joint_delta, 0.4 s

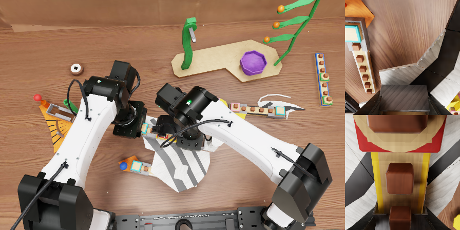R joints 46 105 89 -78 -2 -31, 234 -13 148, -3 -1 -100, 97 -24 -2, 38. L joints -16 93 77 -72 14 -91, 273 132 158, -7 -24 -97, 97 -26 0, 38. Camera 44 46 888, 34 -2 -94, -6 -100 0

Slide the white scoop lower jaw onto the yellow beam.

R487451438582457489497 L499503499499508497462
